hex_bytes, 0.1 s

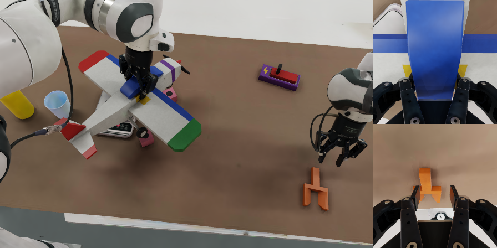R 462 790 319, -11 87 -47, 97 0 -22, 50. L -144 684 503, -19 95 -24, 73 -2 -68, 57. Camera 856, 2 87 49, 100 -2 0

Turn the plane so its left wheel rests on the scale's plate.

8008008008008008006EF7FC7FF8027F87FF805CF1
